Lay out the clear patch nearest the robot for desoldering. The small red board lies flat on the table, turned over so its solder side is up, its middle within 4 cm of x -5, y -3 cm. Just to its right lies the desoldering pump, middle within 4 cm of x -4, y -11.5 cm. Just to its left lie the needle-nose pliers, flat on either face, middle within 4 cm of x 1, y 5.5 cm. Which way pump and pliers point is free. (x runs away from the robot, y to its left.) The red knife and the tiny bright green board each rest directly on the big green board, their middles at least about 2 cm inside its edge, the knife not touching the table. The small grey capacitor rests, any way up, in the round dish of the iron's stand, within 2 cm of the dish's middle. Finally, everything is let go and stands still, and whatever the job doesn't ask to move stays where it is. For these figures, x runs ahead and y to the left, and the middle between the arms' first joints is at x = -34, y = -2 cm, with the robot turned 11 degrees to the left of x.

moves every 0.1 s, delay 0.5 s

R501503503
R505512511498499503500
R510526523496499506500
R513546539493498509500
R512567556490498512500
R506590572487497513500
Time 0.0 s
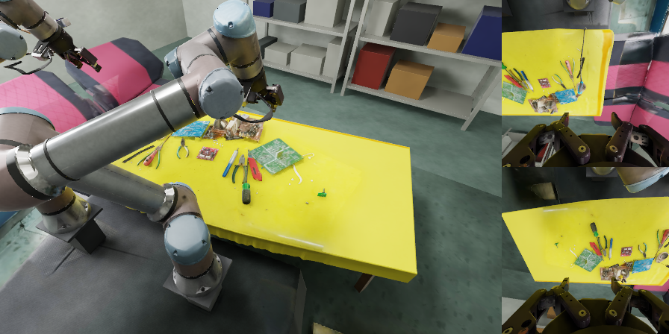C544 R506606424519588544407503536088 L352605487520587544408502539087

R494611585483497513500
R491592569486497510500
R477606572484497509500
R461619572483497507500
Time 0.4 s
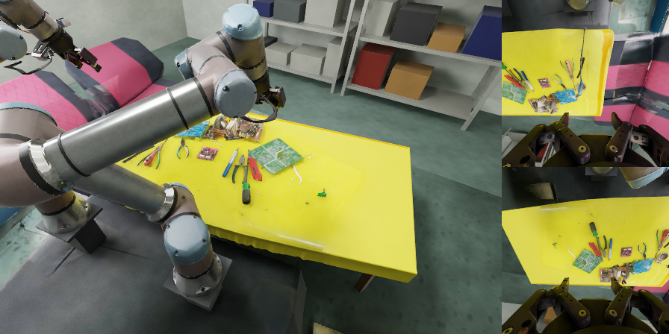C544 R509613430514590541406499535088 L352605487520587544408502539087

R465597556486497505500
R451611557484497504500
R440618551484497502500
R449595539487497501500
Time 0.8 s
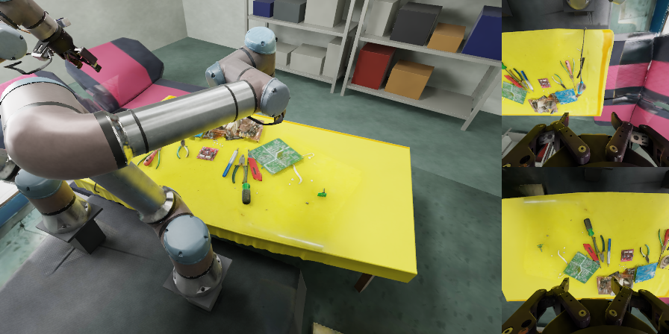C544 R508636448504595529406493533088 L352605487520587544408502539087

R442601534487497500500
R440597526487497499500
R442591520488497498500
R451574513490498498500
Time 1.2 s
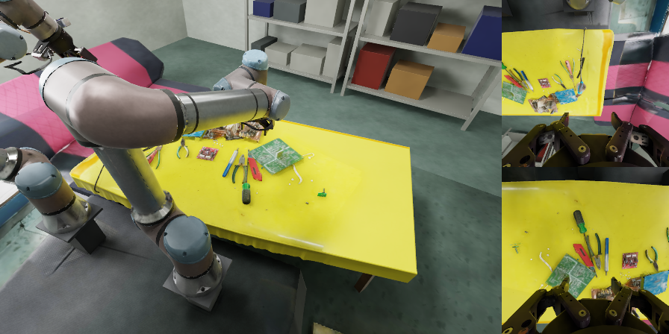C544 R499662463499599517405493531088 L352605487520587544408502539087

R466551507493498499500
R479531503496499499500
R489517501
R494509500
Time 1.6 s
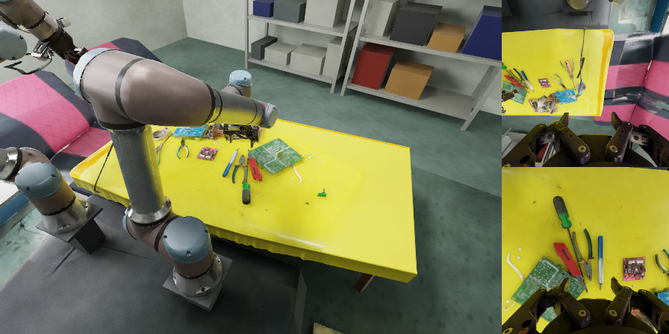C544 R483689472499600505404497529088 L352605487520587544408502539087

R497504500
R498502500
hold
hold
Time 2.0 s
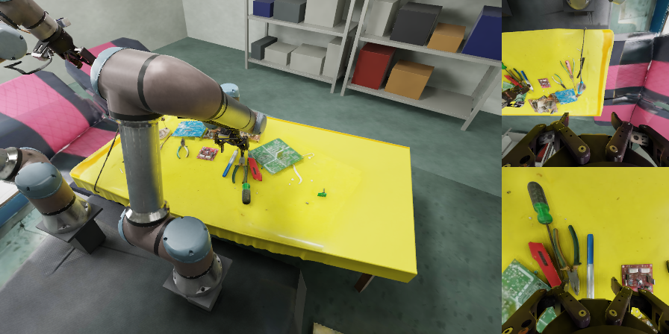C544 R477698473500600500404499528088 L352605487520587544408502539087

hold
hold
R501500498500500500460
R501500497500500500460
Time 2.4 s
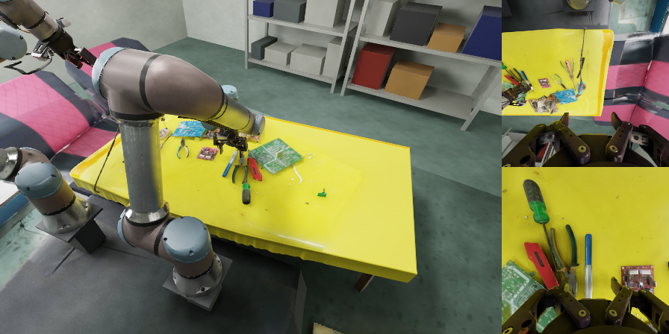C544 R476699473500600500404500528088 L352605487520587544408502539087

R501500497500500500460
R501500497
R502502498500500500460
R502506499501500500469
R502509500501500500484
R501512500500500500487
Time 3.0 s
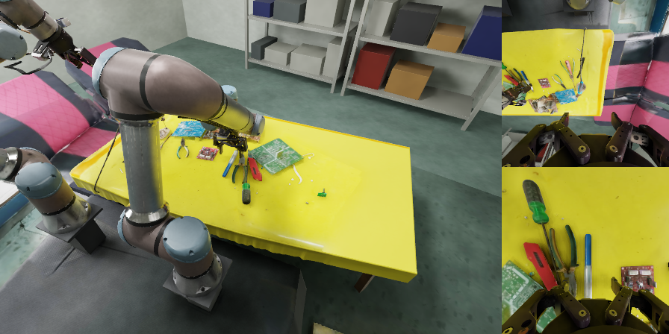C544 R476699472500600500404500528081 L352605487520587544408502539087

R501514500500500500490
R501515500
R501512500
R500510500
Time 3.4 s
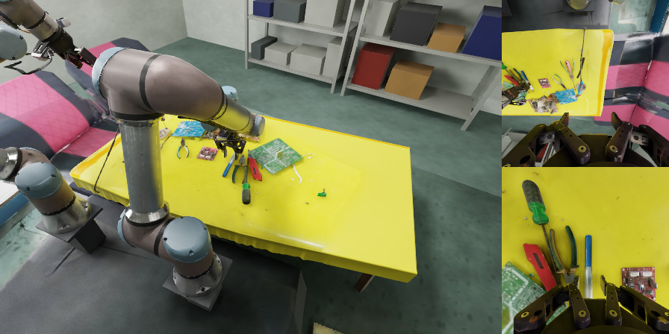C544 R476700472500600500404500528045 L352605487520587544408502539087

R500507500500500500465
R500504499500500500465
R500502499500500500465
hold
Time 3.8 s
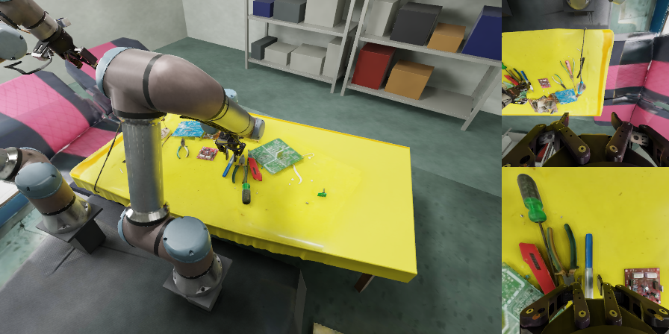C544 R476703472500600500404500528035 L352605487520587544408502539087

R501500500500500500473
R501500500500500500487
R501500500500500500489
R501500500500500500490
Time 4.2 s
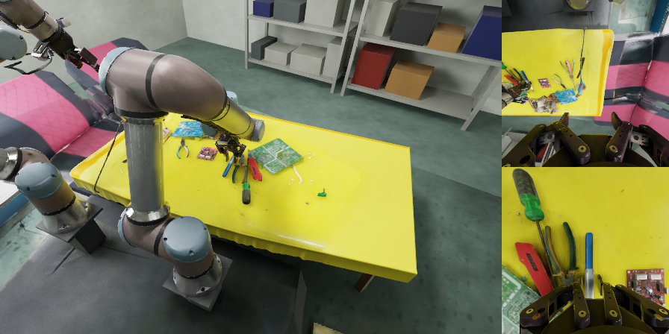C544 R476705472500600500404500528028 L352605487520587544408502539087

R501487500500500500490
R501474500
R494458484500508500490
R488445469501516500490
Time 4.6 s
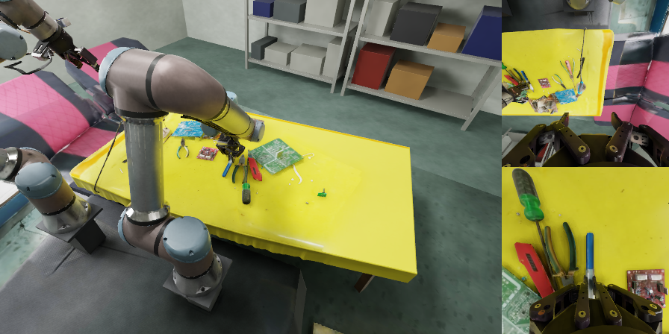C544 R476705472500600500404500528011 L352605487520587544408502539087

R488454470501516500490
R490468474500513500490
R494481484500508500490
R497490492500504500490
R499495496
R500497498
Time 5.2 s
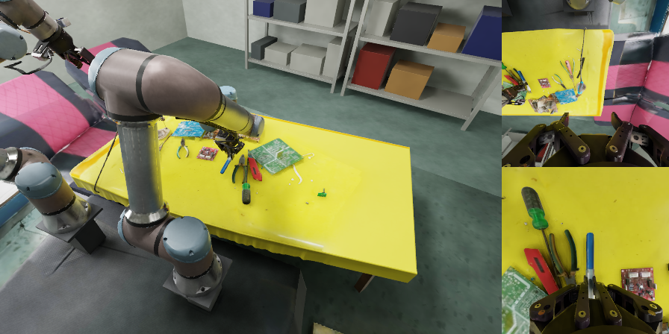C544 R474694467500600500407500537011 L352605487520587544408502539087

R500498499
hold
hold
R498499494
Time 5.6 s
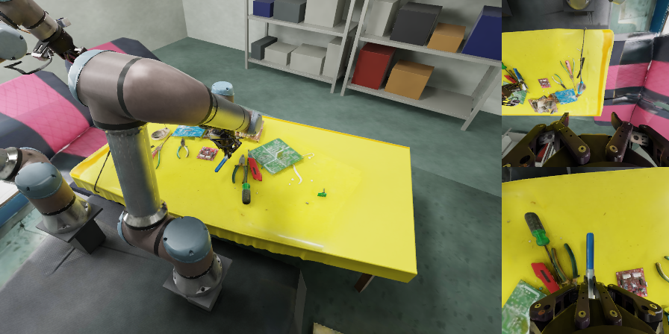C544 R473691464500600500409500541011 L352605487520587544408502539087

R492502478500503500490
R484507456500505500490
R475512432500507500490
R467519411500509500490
R461525398500510500490
R459530396500511500490
R462531405501510500490
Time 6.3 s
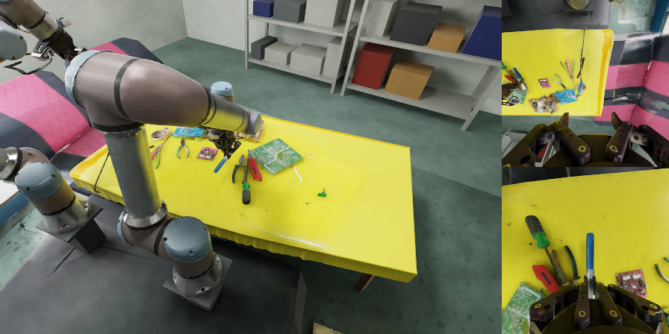C544 R472691459500600500410500543011 L352605487520587544408502539087

R470526425501508500490
R479519450501505500490
R488512470
R494506485
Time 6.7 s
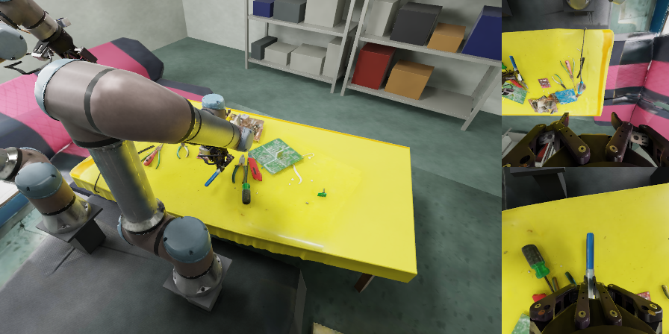C544 R464695439500600500413500549011 L352605487520587544408502539087

R497503493
R499501497
hold
hold
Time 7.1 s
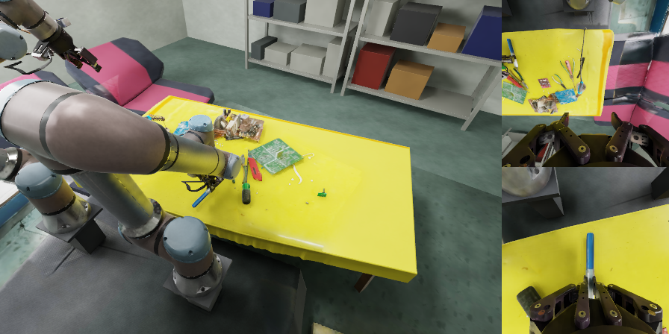C544 R457701422500600500416500554011 L352605487520587544408502539087

hold
R500503501
R500505501
R500508501
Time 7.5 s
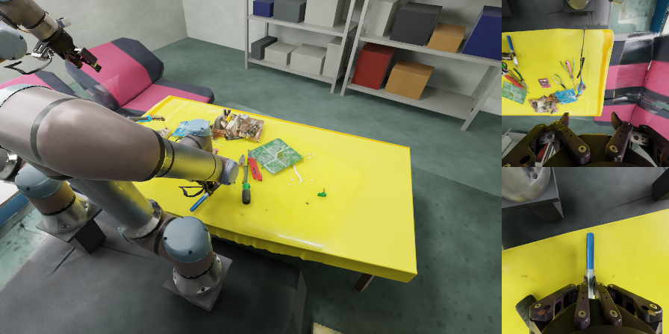C544 R457702420500600500416500555011 L352605487520587544408502539087

R499510500
R499508500499500500527
R499506500499500500527
R499503500499500500527
R500502500500500500527
R500488500500500500524
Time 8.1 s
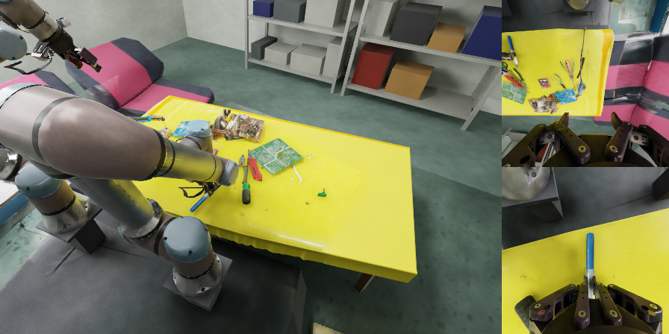C544 R457703421500600501416500555011 L352605487520587544408502539087

R500475500500500500508
R492459516500492500500
R484447532500483500500
R484456531500484500500
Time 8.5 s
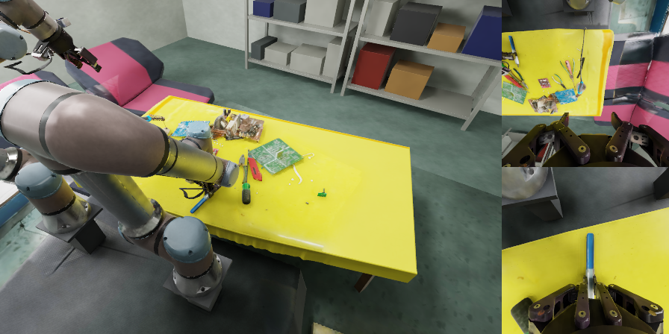C544 R457704421500600500416500555033 L352605487520587544408502539087

R487467525500487500500
R491481515500492500500
R495490508500496500500
R497495504
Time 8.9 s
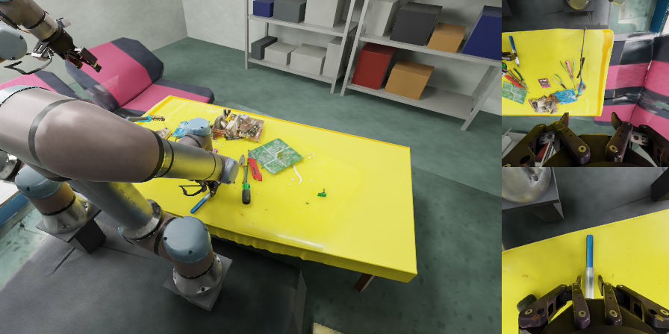C544 R456698422500600500415500553037 L352605487520587544408502539087

R499498502
hold
hold
hold
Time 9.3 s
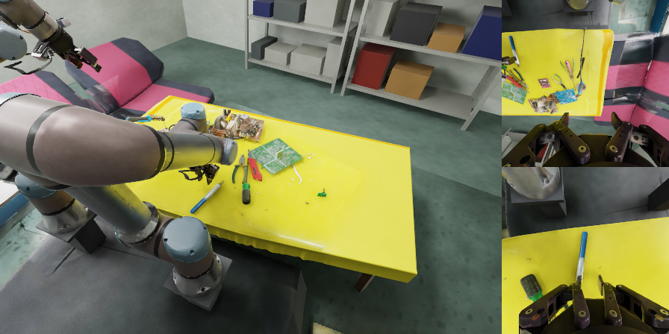C544 R453690428500600500410500543037 L352605487520587544408502539087

R499498506500498500500
R497495521500495500500
R494491543500490500500
R488489569500484500500
R478489594500478500500
R466495615500473500500
R452504630500470500500
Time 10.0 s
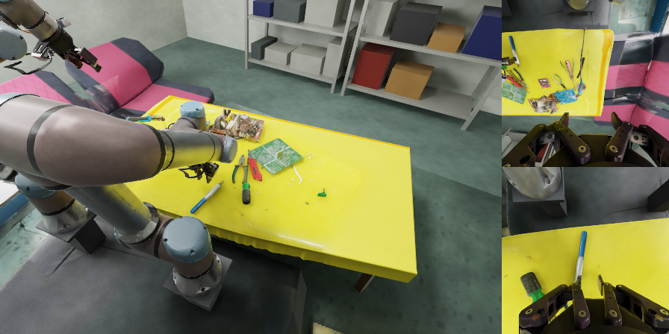C544 R453690429500600500409500542037 L352605487520587544408502539087

R458507603500476500500
R446517606500475500500
R436526604500475500500
R425535604500474500500
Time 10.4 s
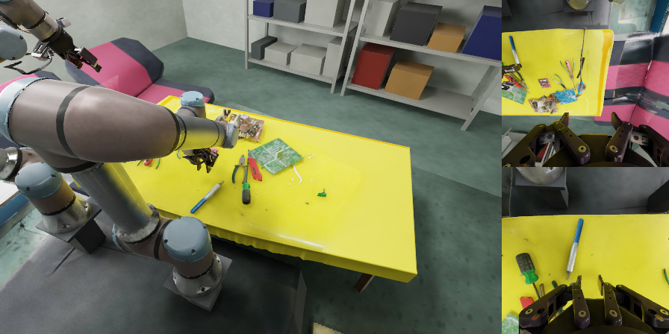C544 R450687446500600500404500529037 L352605487520587544408502539087

R438531580500479500500
R437534571500480500500
R442533558500483500500
R452529545500486500500
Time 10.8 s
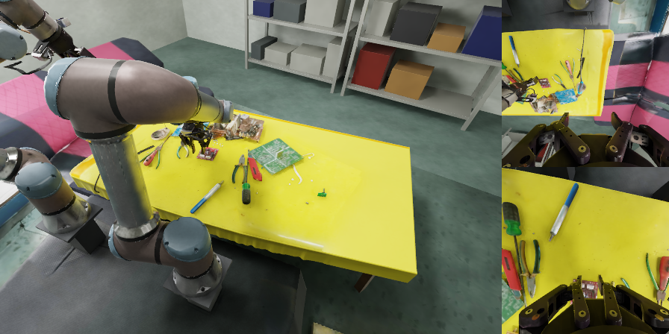C544 R436690477500600500400500505037 L352605487520587544408502539087

R465521531500491500500
R478514518500494500500
R488508509
R494505504
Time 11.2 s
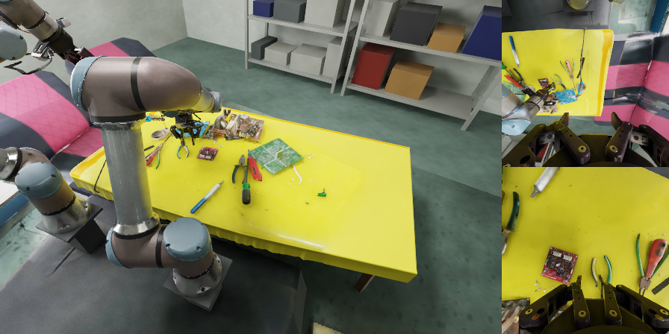C544 R423697494500600500401500489037 L352605487520587544408502539087

R497503502
R498502501
hold
hold
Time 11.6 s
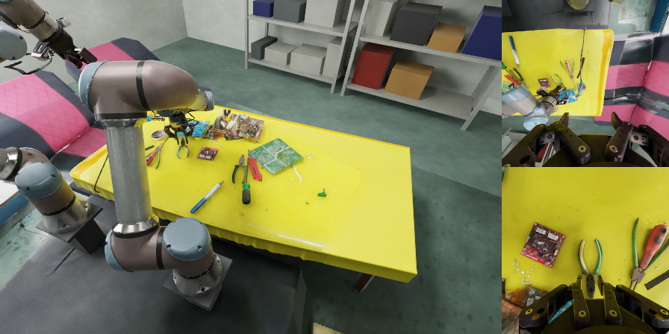C544 R415701501499600500402500482037 L352605487520587544408502539087

hold
hold
hold
R502502500
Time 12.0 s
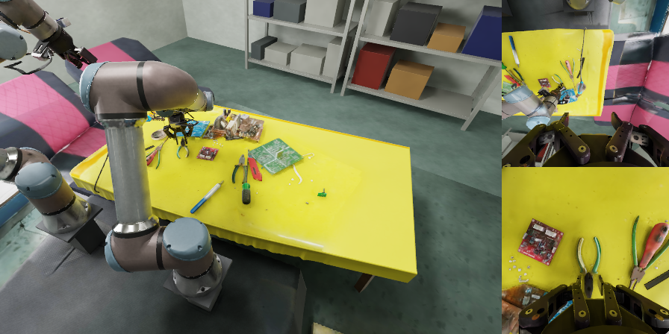C544 R414702501499600500402500481037 L352605487520587544408502539087

R503506501
R503509501
R502512500
R502511499
R502510499
R502507499499500500463
R502505499499500500463
R502503499499500500463
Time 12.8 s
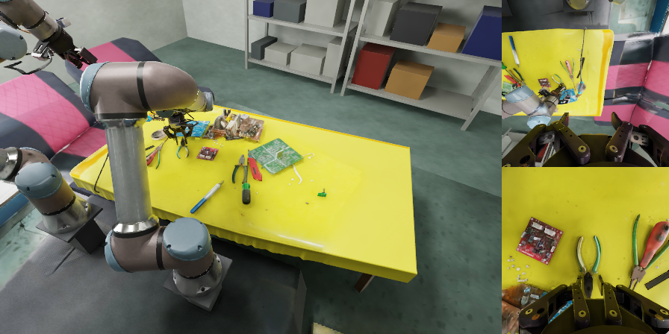C544 R414704502499600501402500481037 L352605487520587544408502539087

R501502499
R501501499500500500471
R501501499500500500478
R501501499500500500478
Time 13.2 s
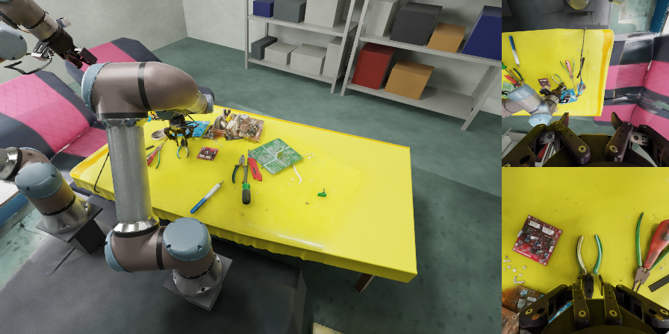C544 R414705502499600500402500481037 L352605487520587544408502539087

R501501499500500500478
R501488500
R501475500
R506459483500508500490
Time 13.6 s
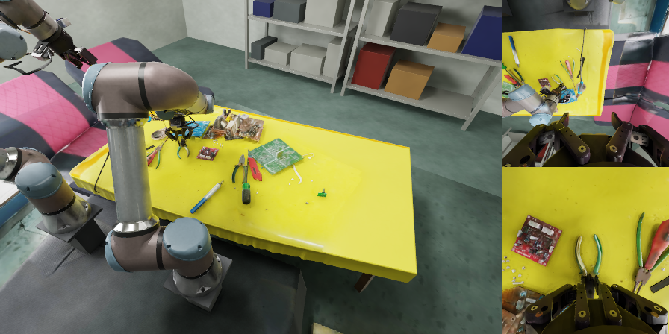C544 R414706502499600500402499481022 L352605487520587544408502539087

R510444468501516500490
R510453468501516500490
R508466473500513500490
R505480483500508500490
R503489491500504500490
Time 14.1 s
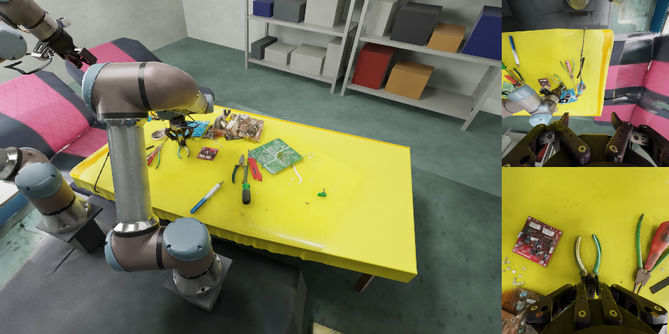C544 R414701500499600500402499482021 L352605487520587544408502539087

R502494496
R501496498
R501497499
R501498499
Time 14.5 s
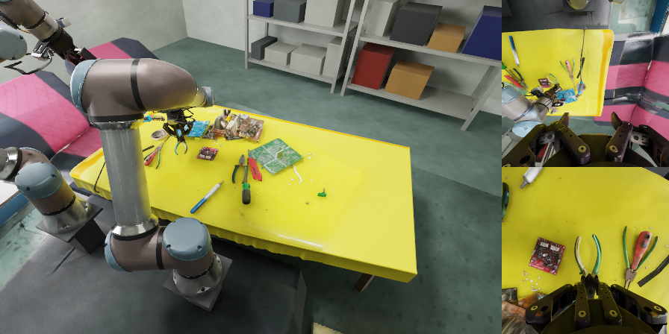C544 R416693494500600500400499493021 L352605487520587544408502539087

hold
hold
hold
hold
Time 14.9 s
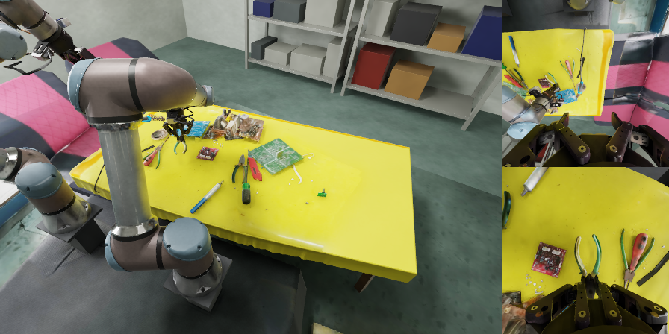C544 R417692493500600500400500494021 L352605487520587544408502539087

hold
R501501497500502500490
R505504487500509500490
R510509473500517500490
R516515456500527500490
R521520441500536500490
R523524428500542500490
R523526422500545500490
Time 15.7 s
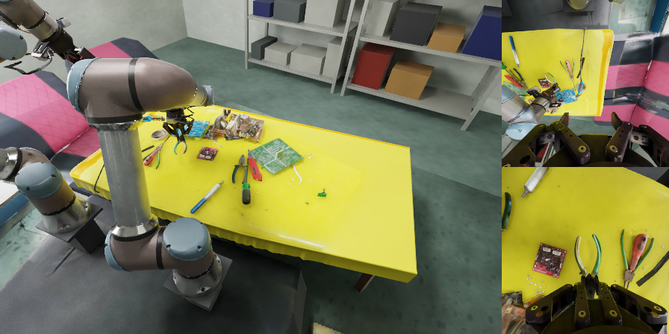C544 R417692492500600500400500497021 L352605487520587544408502539087

R521526421500544500490
R518523428500540500490
R513518443500531500490
R508512462500521500490
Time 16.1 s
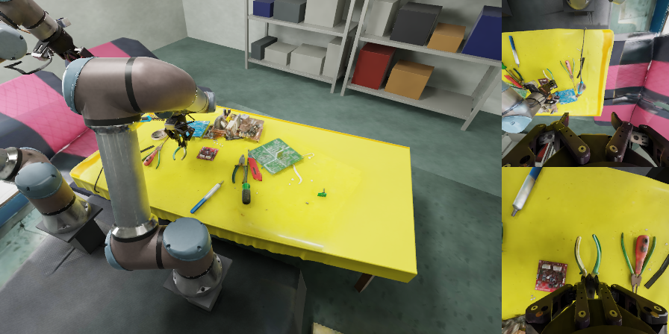C544 R422696479500600500403500523021 L352605487520587544408502539087

R505507478500512500490
R502504488500506500490
R501502495
R500501498
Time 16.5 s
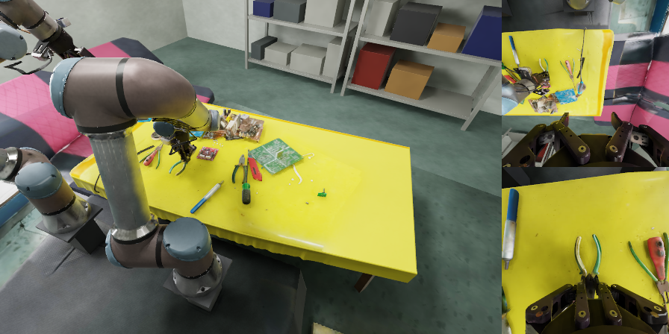C544 R427701462500600500416500554021 L352605487520587544408502539087

hold
hold
R500503500
R500505500
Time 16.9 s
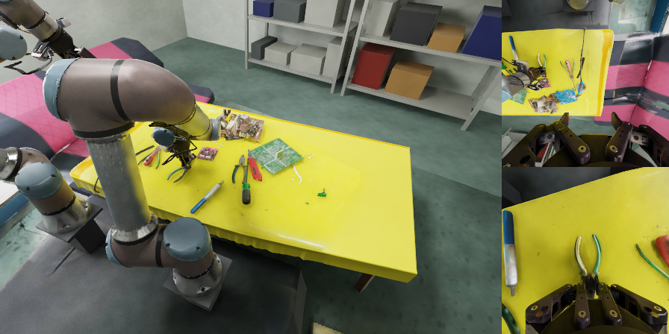C544 R427702458500600500420500560021 L352605487520587544408502539087

R500508500
R500510499
R500509499499500500517
R500507499499500500517
R500505499499500500517
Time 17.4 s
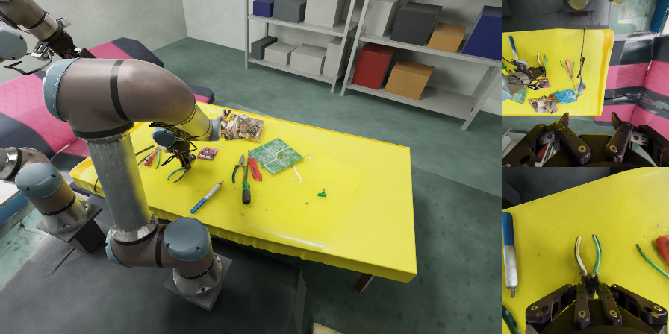C544 R427703458500600501420499561021 L352605487520587544408502539087

R500503499500500500517
R500489499500500500517
R500476499
R510460514500492500540
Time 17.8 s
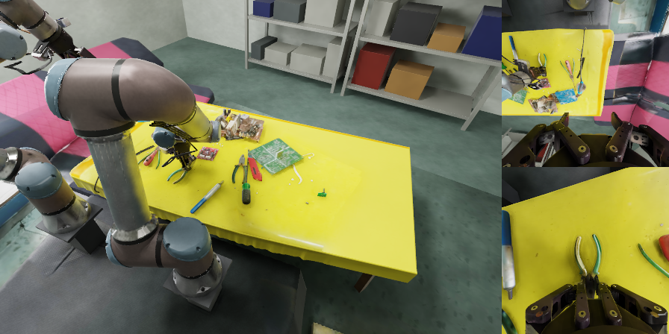C544 R427704458500600500420499561021 L352605487520587544408502539087

R520446530500483500540
R519455530500484500540
R516467524500487500540
R510480514500492500540
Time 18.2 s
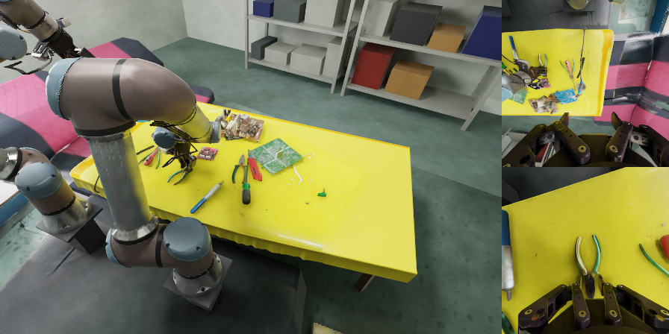C544 R427704458500600500420500561038 L352605487520587544408502539087

R505489508500496500528
R503494504500498500513
R501496502500499500510
R501497501501499500507
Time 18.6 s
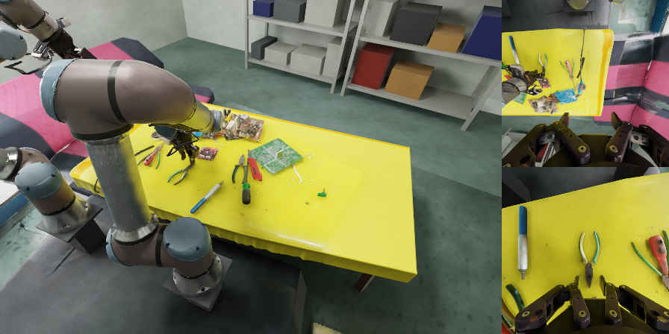C544 R431693463500600500414500552060 L352605487520587544408502539087

R500498501
R500498501
hold
hold
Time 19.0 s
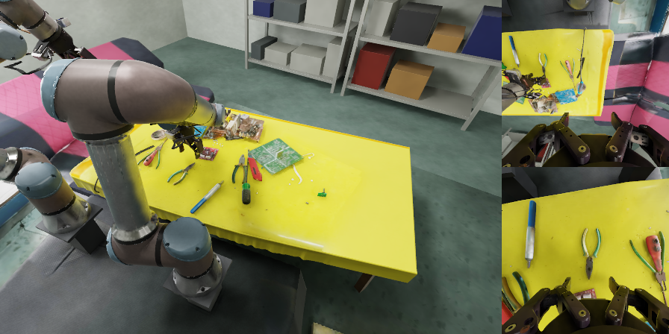C544 R432691465499600500413500549087 L352605487520587544408502539087

hold
R504502508500498500500
R515509526500492500500
R530520550500486500500
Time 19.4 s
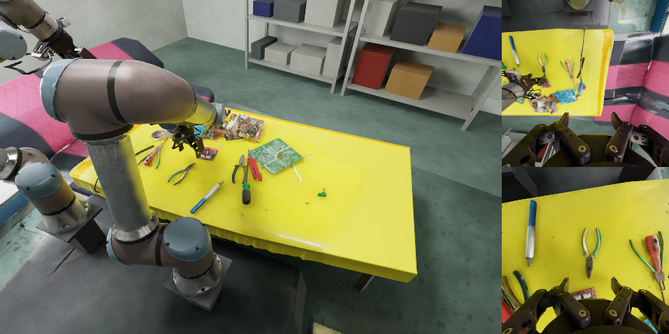C544 R432691465499600500413499549088 L352605487520587544408502539087

R545531570500480499500
R552538577500477499500
R548536568500479499500
R536528548499485500500
R523518530499491500500
R513511516499495500500
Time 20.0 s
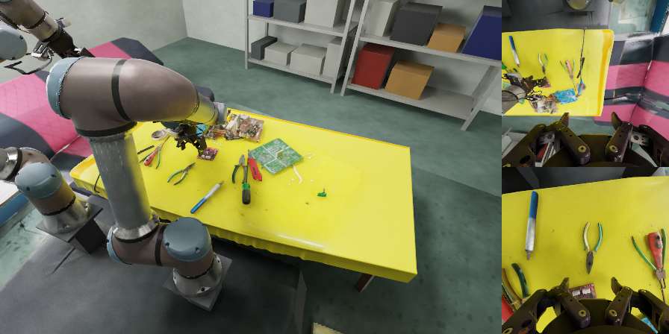C544 R436693473499600501409499542088 L352605487520587544408502539087

R507506508
R503503503
R502502502
R501502501
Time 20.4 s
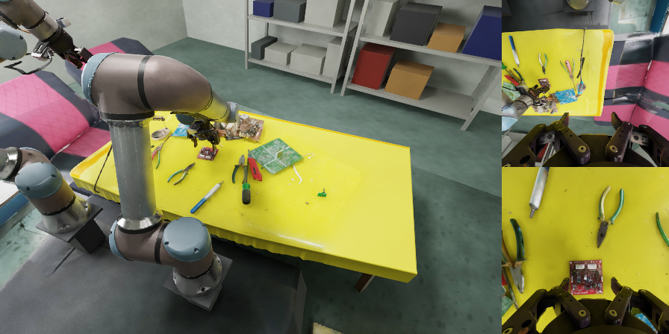C544 R447701488500600500404500527088 L352605487520587544408502539087

hold
hold
hold
R501505501
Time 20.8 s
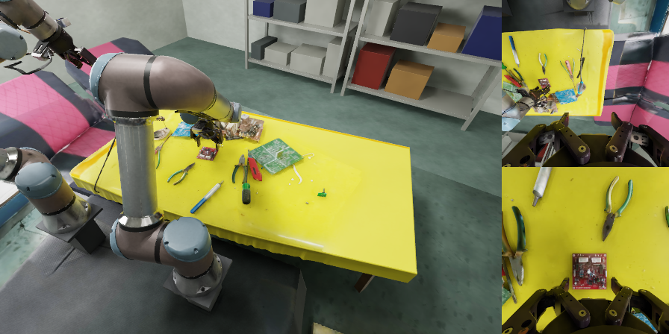C544 R448702489500600500403500525088 L352605487520587544408502539087

R500508501
R500511501
R500513501
R500515500
R500516499
R500514499
R500511499
R500508499
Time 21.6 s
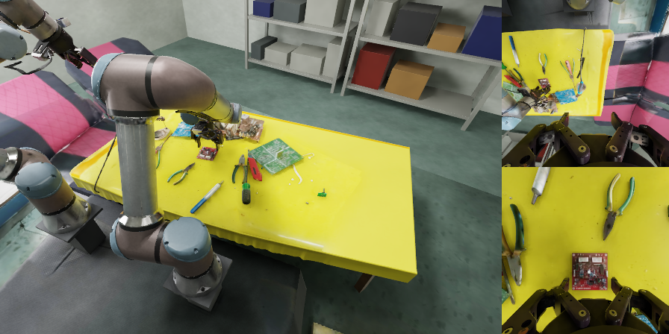C544 R448704490500600500403500525088 L352605487520587544408502539087

R500505499
R500503499
R500502499
R499501499500500500460
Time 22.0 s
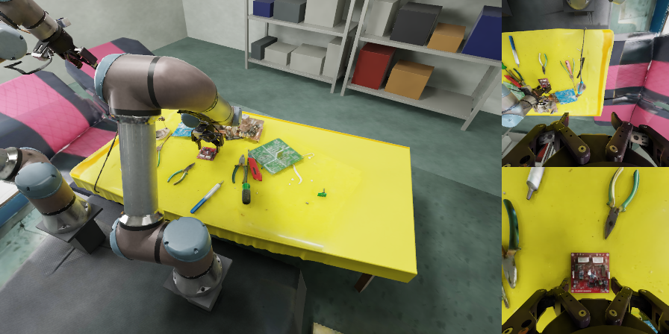C544 R448707490500600500403500525088 L352605487520587544408502539087

R500501499500500500460
R500501499500500500460
hold
R500500500500500500460
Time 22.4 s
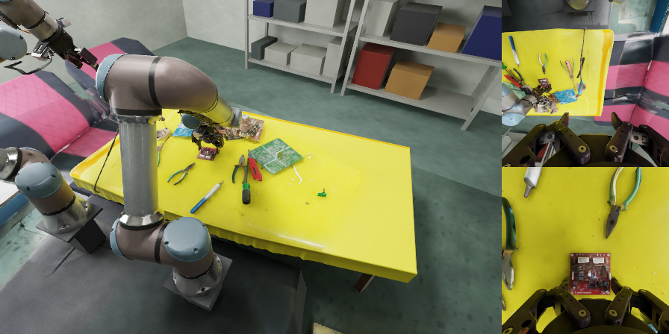C544 R448708490500600500403500525088 L352605487520587544408502539087

R500500500500500500460
R500500500500500500460
hold
hold
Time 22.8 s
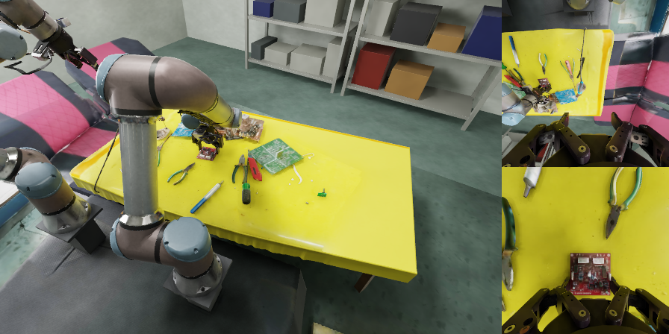C544 R448708490500600500403500525082 L352605487520587544408502539087

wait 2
R500485500
R500470500
R502462495506496502490
R506456492513491504490
R508457487518487506490
R510460483522484507490
R511461482524482507490
